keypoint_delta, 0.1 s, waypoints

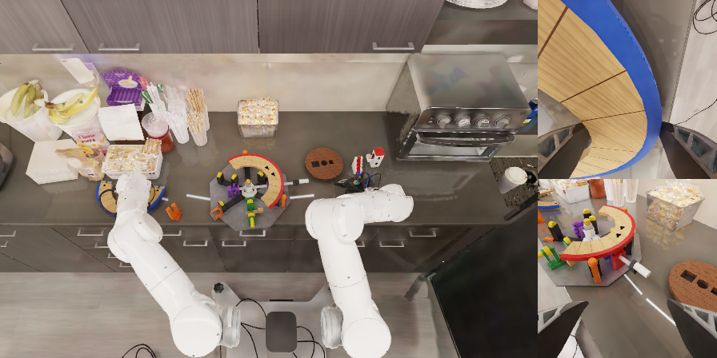R 217 1058 580, -62 61 49, 62 0 79, 77. L -599 1222 582, -49 87 6, -11 0 -99, 60. Camera 1234, 0 86 51, 100 1 0

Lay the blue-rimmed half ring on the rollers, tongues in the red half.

R500500500498500496503500504 L500487499504499540494500458
